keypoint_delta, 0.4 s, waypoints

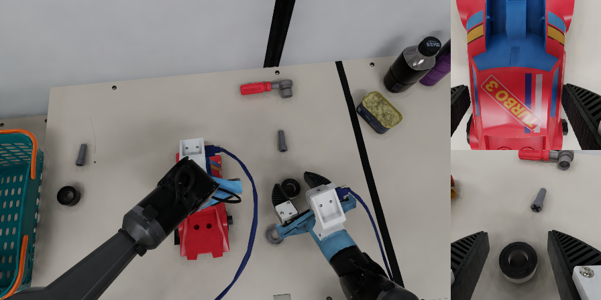R 143 670 158, -32 49 81, 93 0 37, 60. L -60 668 134, -3 99 15, 99 1 11, 93. Camera 723, -1 94 33, 100 1 0

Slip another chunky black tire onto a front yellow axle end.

R500500500495500499504500502 L499488497508498506499501505
